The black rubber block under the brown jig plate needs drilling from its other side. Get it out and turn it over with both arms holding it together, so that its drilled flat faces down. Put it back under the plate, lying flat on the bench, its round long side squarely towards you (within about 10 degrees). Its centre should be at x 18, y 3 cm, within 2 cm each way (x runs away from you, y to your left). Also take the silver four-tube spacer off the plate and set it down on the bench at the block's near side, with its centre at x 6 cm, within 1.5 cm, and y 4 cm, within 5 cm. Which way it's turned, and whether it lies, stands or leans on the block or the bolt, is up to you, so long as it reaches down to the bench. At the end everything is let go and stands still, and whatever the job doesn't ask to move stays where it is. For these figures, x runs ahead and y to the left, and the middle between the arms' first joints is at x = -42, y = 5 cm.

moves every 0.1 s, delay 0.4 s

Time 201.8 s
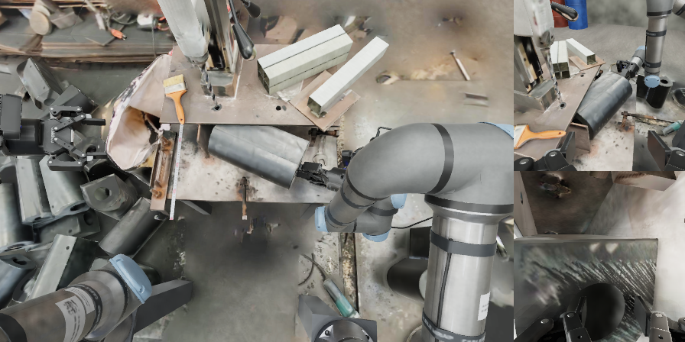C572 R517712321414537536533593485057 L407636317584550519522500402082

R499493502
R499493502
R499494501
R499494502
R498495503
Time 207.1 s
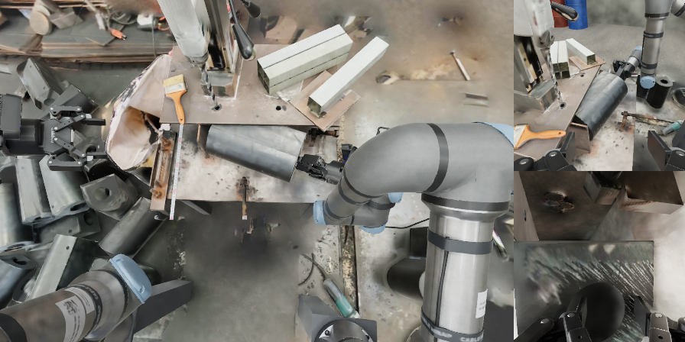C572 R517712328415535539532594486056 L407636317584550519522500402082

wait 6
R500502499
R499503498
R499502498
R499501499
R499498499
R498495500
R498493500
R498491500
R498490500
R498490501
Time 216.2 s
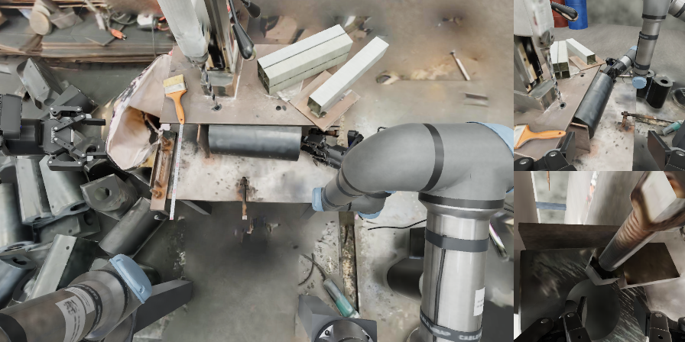C572 R523711346424536554529593479056 L407636317584550519522500402082

R517468462498501499500
R516444460494501497508
R514423459490502495508
R511405466485503492514
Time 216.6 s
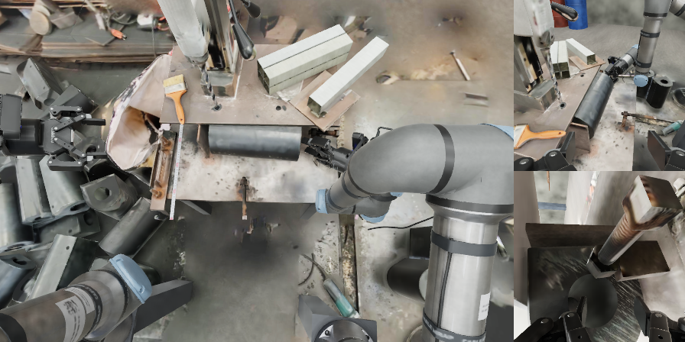C572 R526710343424536554529593478056 L407636317584550519522500402082

R509394472481505490514
R506393489475506486514
R503416494479505488513
R502418506475506486508
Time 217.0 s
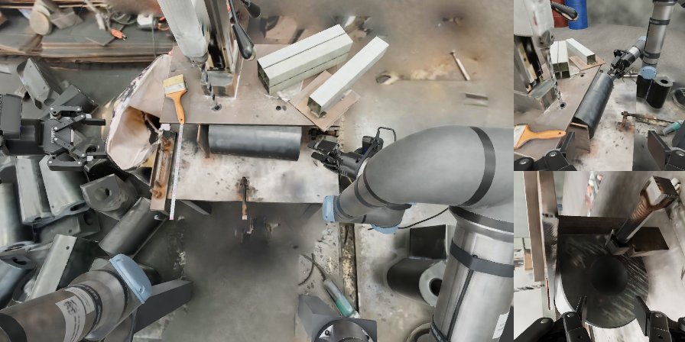C572 R530698334425540553531591474060 L407636317584550519522500402082

R501439506480504489507
R500432520475506486508
R499423530470507484507
R497428553464508481510
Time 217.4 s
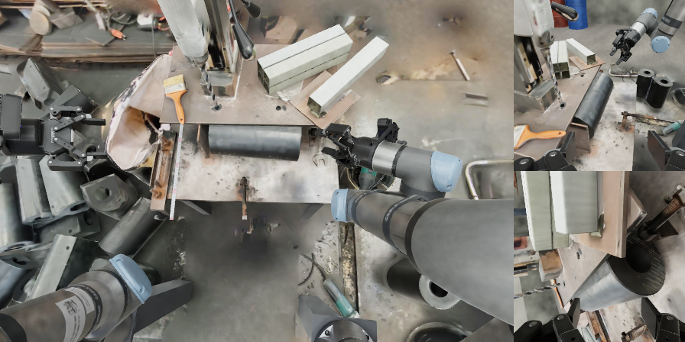C572 R531676331431554549537584459070 L407636317584550519522500402082

R494434571460509478510
R492455588460509478505
R489474600461509478500
R487492608463508479500
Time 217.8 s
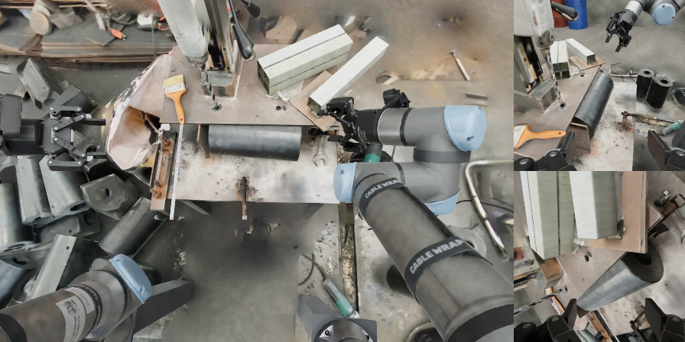C572 R531659336441572537544567440080 L407636317584550519522500402082

R486505610465508481500
R486513603471506484500
R487518594476505487500
R488520578484504491500
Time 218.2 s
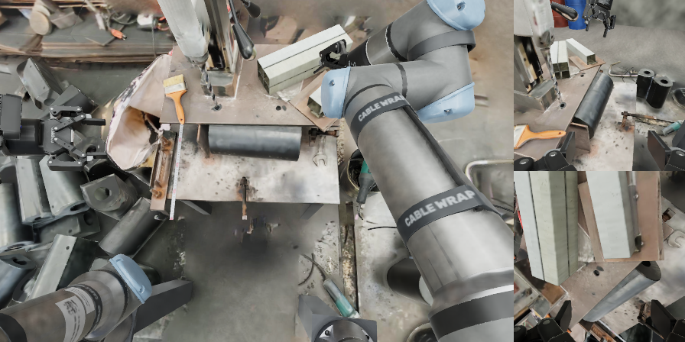C572 R530647357457589515547536419087 L407636317584550519522500402082

R489521566490502494500
R491519550494501497500
R493516539497501499500
R495511525
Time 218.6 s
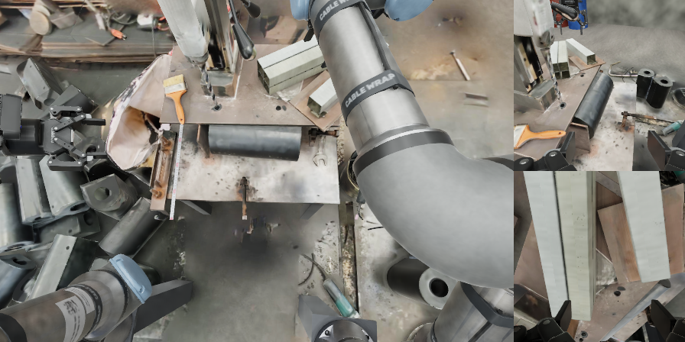C572 R527648380469595495546510412087 L407636317584550519522500402082

R497507515
R498504508
R499502503
hold
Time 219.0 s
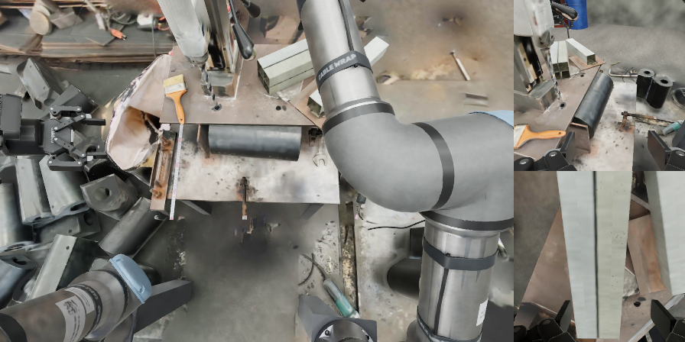C572 R524653396474596487544500410087 L407636317584550519522500402082

hold
hold
hold
R499506500
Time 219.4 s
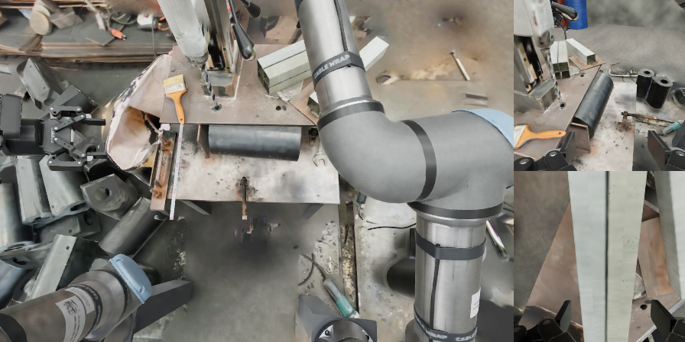C572 R524655399474596487544500410087 L407636317584550519522500402082

R498511501
R498517501
R497521501
R497523501
R497519501
R498518500
R499517500
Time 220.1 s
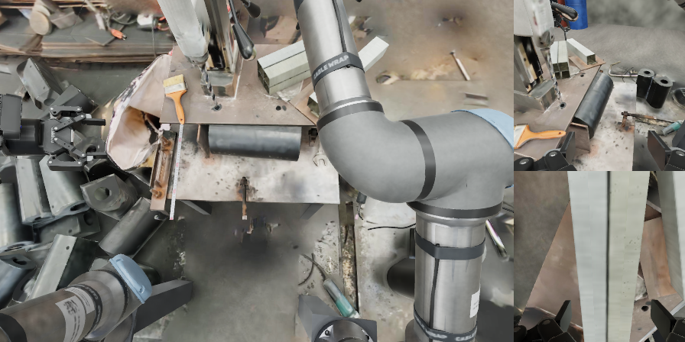C572 R523657399473596487544500410087 L407636317584550519522500402082

R499516500
R500515500
R500514500
R500513500
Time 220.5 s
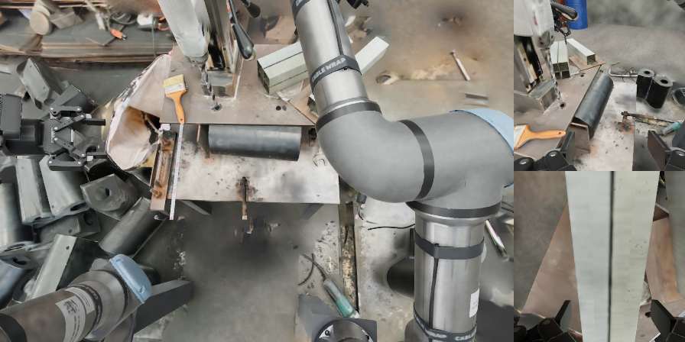C572 R523661400473596487544500410087 L407636317584550519522500402082

R500513500
R500513500
R500511500
R500510500
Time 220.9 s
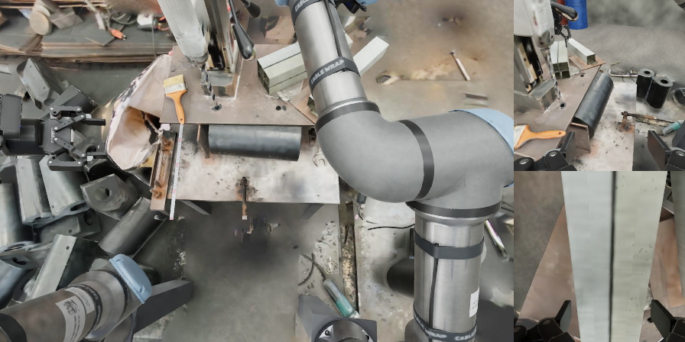C572 R522664400473596487544500410087 L407636317584550519522500402082

R500509500
R500509500
R500508500
R500508500
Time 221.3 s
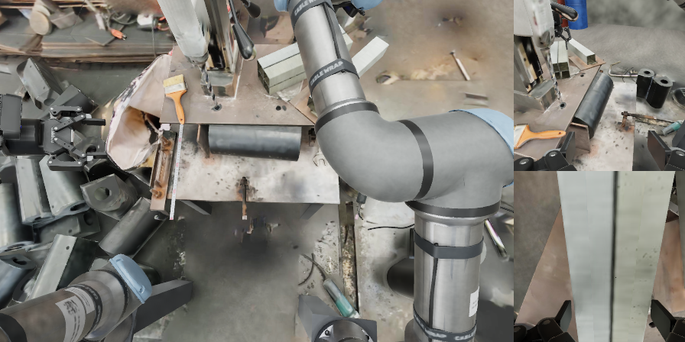C572 R522667400473596487544500410087 L407636317584550519522500402082

R500507500
R500507500
R500507500
R500506500
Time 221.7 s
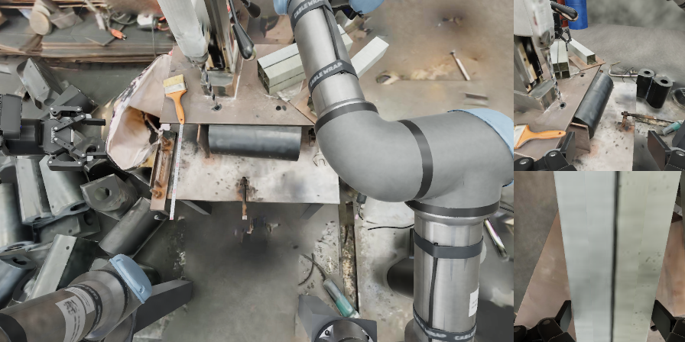C572 R522669400473596487544500410087 L407636317584550519522500402082

R500505500
R500505499
R500505499
R500505499
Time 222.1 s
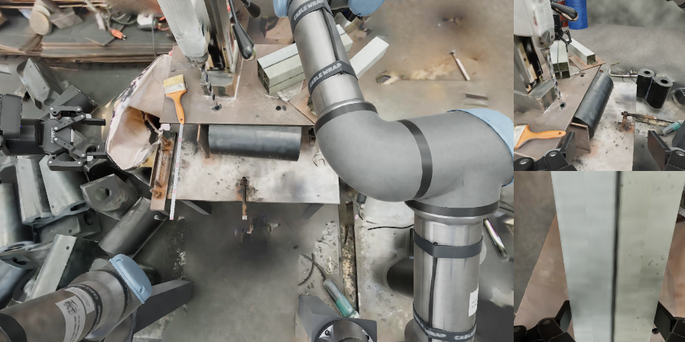C572 R522671400473596487544500410087 L407636317584550519522500402082

R500504500
R500503500
R500503500
R500503500
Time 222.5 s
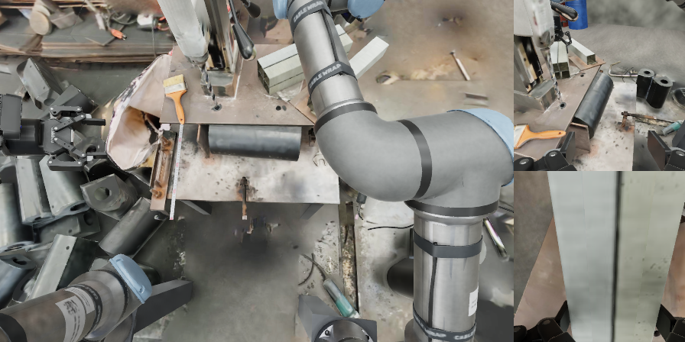C572 R522672400473596487544500410087 L407636317584550519522500402082

R500504500
R500503500
R500503500
R500503500
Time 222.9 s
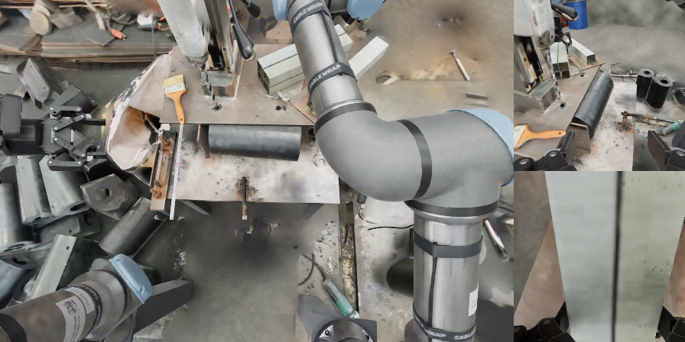C572 R522673400473596487544500410087 L407636317584550519522500402082

R500503500500500499460
R500502500500500499460
R500501500500500499460
hold
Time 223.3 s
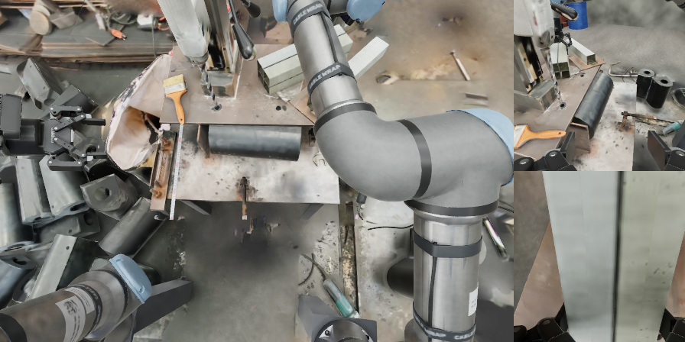C572 R522674400473596487544500410087 L407636317584550519522500402082

R500500500500500500460
R500500500500500500460
R500500500500500500460
hold
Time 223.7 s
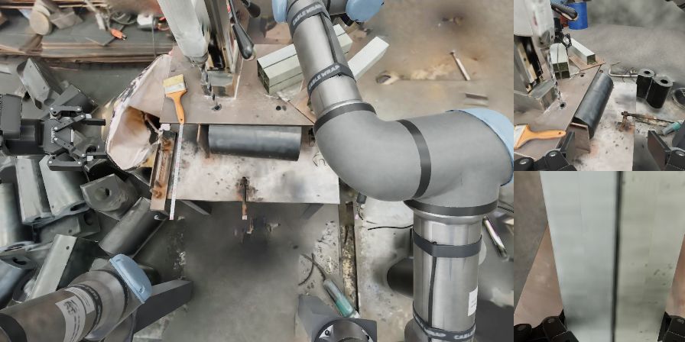C572 R522674400474596487544500410082 L407636317584550519522500402082

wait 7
R500498500
R500495500
R500493500
R500490500
R500484499
R501479499
R501469499
R501460498
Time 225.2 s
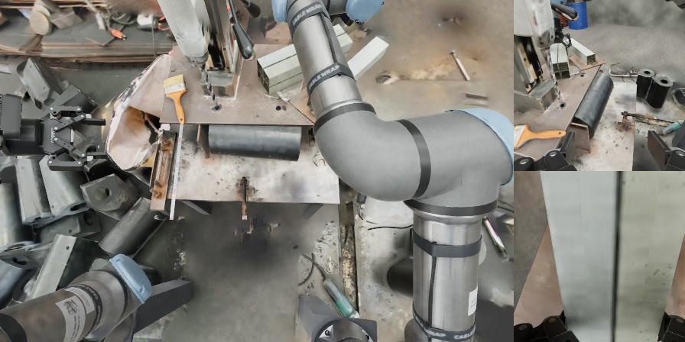C572 R522674399474596487544499410081 L407636317584550519522500402082

R502447497
R503438496
R506438480502502500490
R508440464502504500490
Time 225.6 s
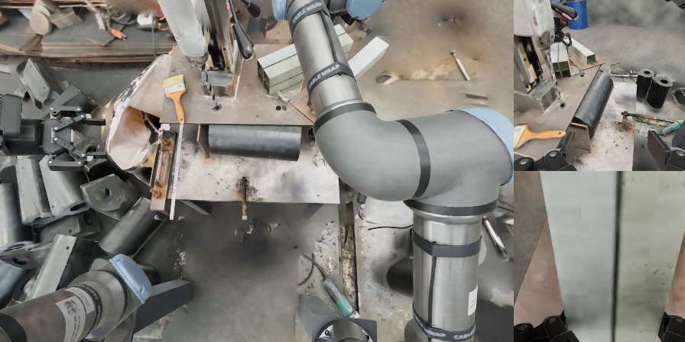C572 R523673399474596485544498410081 L407636317584550519522500402082

R509453445502507500490
R510468432501510500490
R511479423501512501490
R512486418501514501490
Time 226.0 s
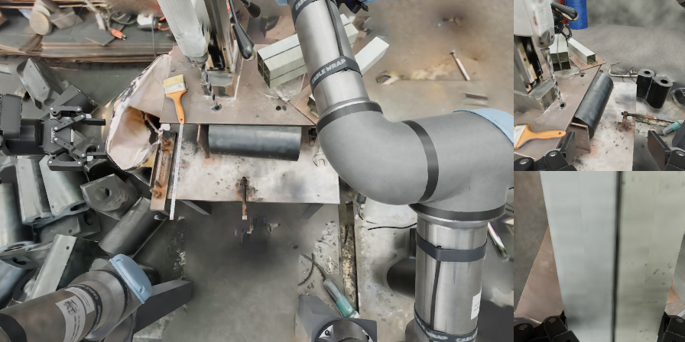C572 R523661396474596486543498410081 L407636317584550519522500402082

R514490416502516501490
R516493416502517501490
R518494416502519500490
R519495416502520500490
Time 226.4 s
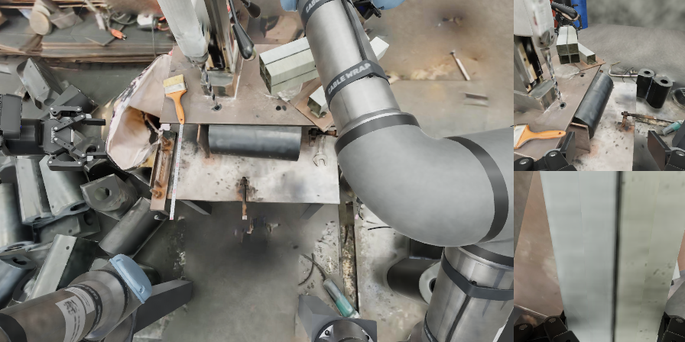C572 R526654382474596487537498407081 L407636317584550519522500402082

R519496416501521500490
R520497417501521500490
R519500417501520501490
R518503417502519501490
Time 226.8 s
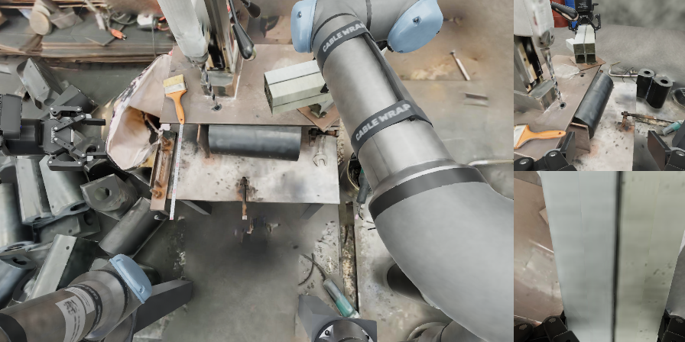C572 R529653361472596492523498403081 L407636317584550519522500402082

R515507417502516501490
R512511418502514500490
R509519421502512500490
R507527425501511500490
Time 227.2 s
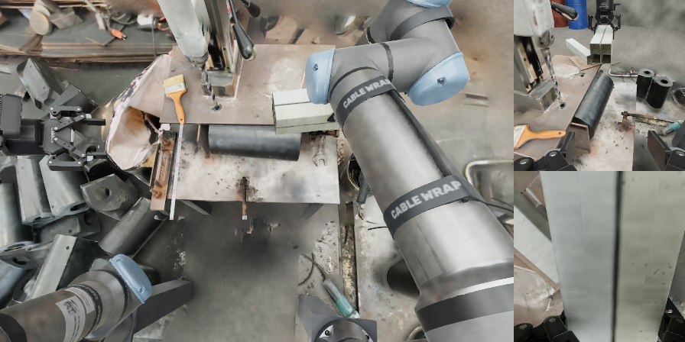C572 R533654343472596496508498400081 L407636317584550519522500402082

R504542442501509500490
R501556458501506500490
R498567475502504500490
R496574488
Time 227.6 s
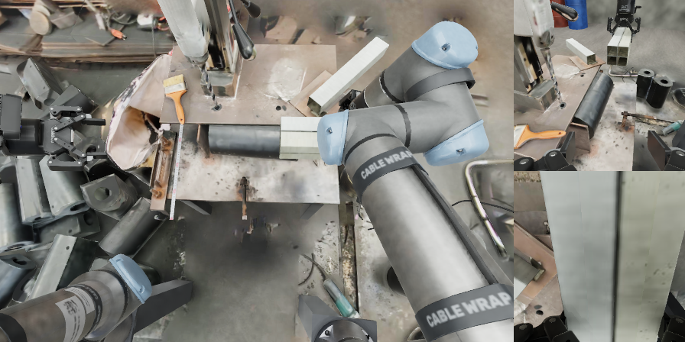C572 R537657320471596500494498400081 L407636317584550519522500402082

R495579496
R494581500
R495576503
R496570504
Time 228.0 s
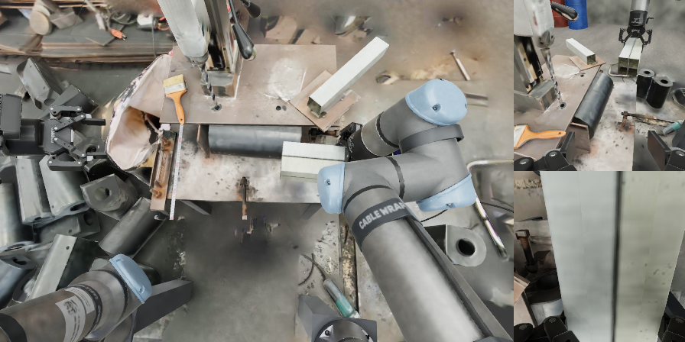C572 R538670309472596502488499401081 L407636317584550519522500402082

R497560505
R498551505
R499540505
R499531505
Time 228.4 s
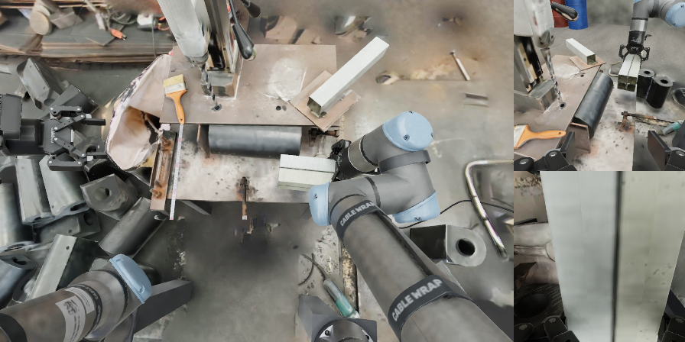C572 R537690308472596503487499401081 L407636317584550519522500402082

R499520504
R499511504
R499505504
R499501503
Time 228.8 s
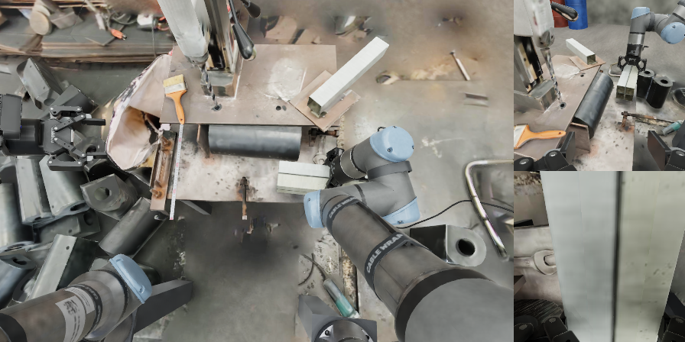C572 R536704308472596503487499401081 L407636317584550519522500402082

R500499503
R500498503
R500498503
R500498503
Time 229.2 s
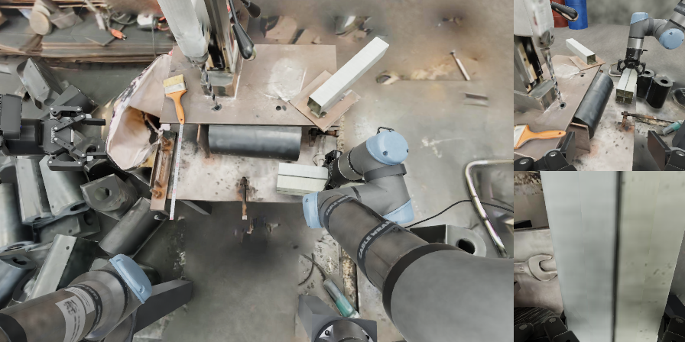C572 R536708308472596503487499401081 L407636317584550519522500402082

R500501504
R500503504
R499505505
R499505505
R499505506
R500505506
R500505507
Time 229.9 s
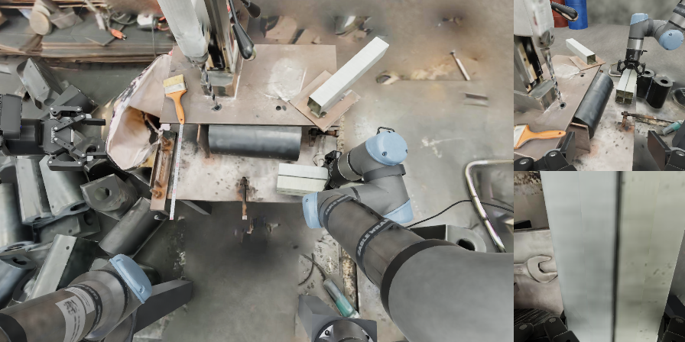C572 R536709308472596503487499401081 L407636317584550519522500402082

R500504507
R500503506
R499502506
R499502506
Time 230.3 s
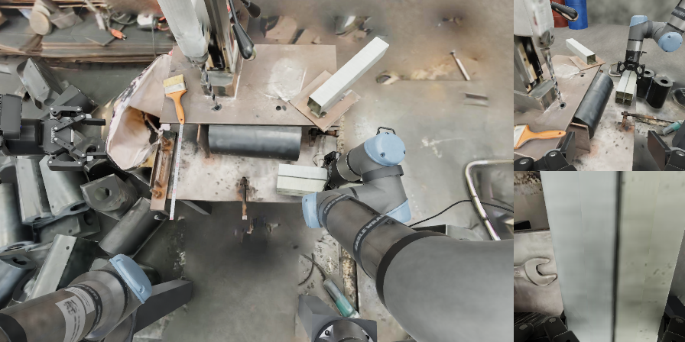C572 R536711309472596503487499401081 L407636317584550519522500402082

R499502505
R499501505
R499501505
R500501504
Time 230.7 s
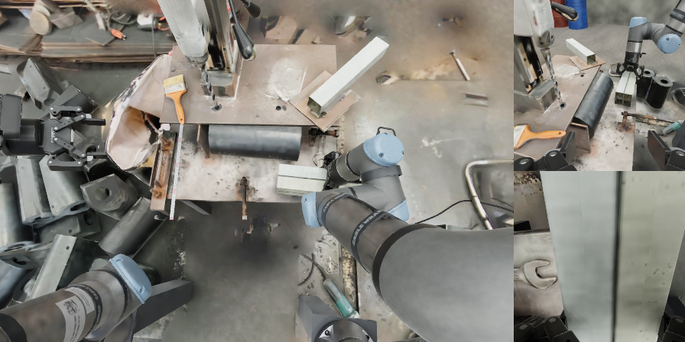C572 R536713309472596503487499401081 L407636317584550519522500402082

R500500504
R500500504
R500500504
R499501504
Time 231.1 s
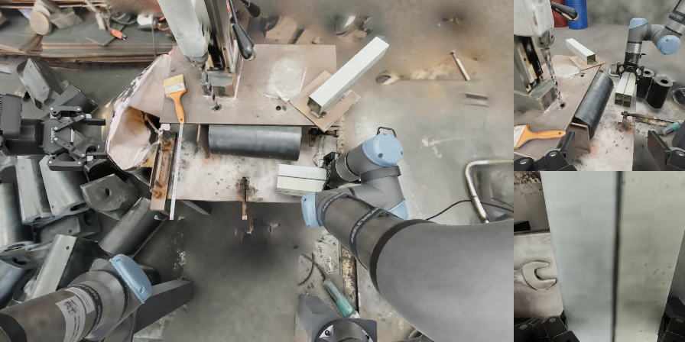C572 R536714309472596503487499401081 L407636317584550519522500402082

R499501504
R499501504
R499501504
R500501503
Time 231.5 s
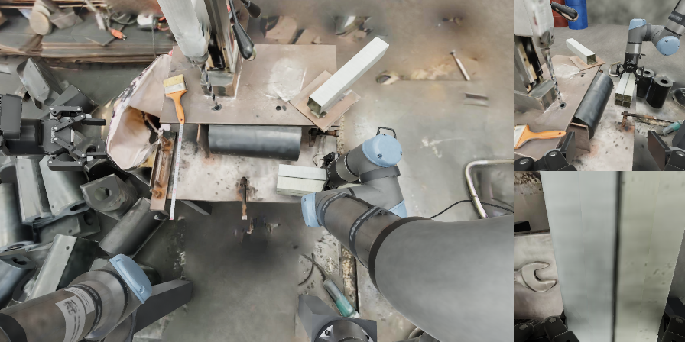C572 R536715309472596503487499401081 L407636317584550519522500402082

R500501503500500501514
R500501502500500500507
R500500500500500500507
R500500500500500500507
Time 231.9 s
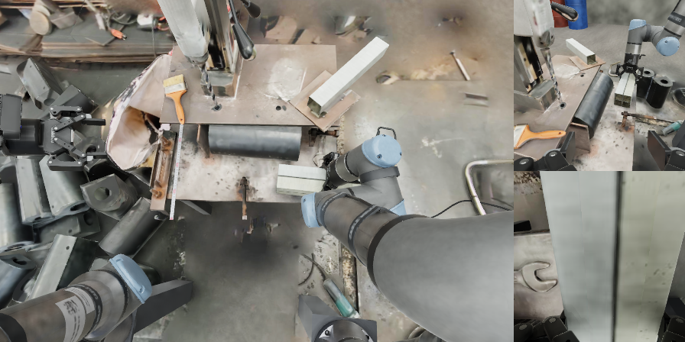C572 R536715310472596503487500401081 L407636317584550519522500402082

R500499499500500500506
hold
hold
hold
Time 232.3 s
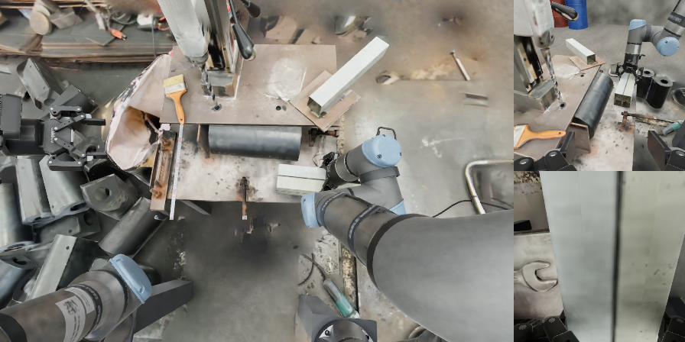C572 R536715310471596504487500401081 L407636317584550519522500402082

hold
hold
hold
hold
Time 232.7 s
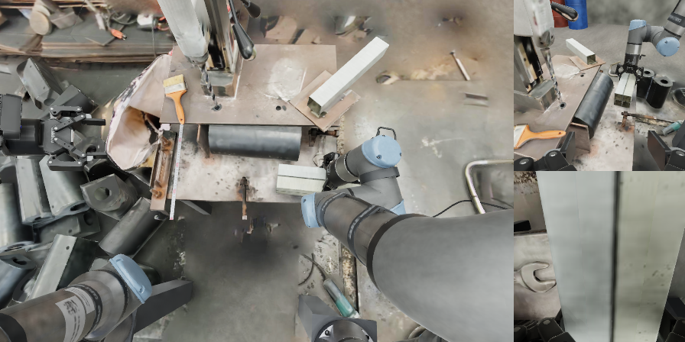C572 R536715310471596503487500401087 L407636317584550519522500402082

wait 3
R501498500
R502496500
R503491500
R505487500
R506484500
R507482500
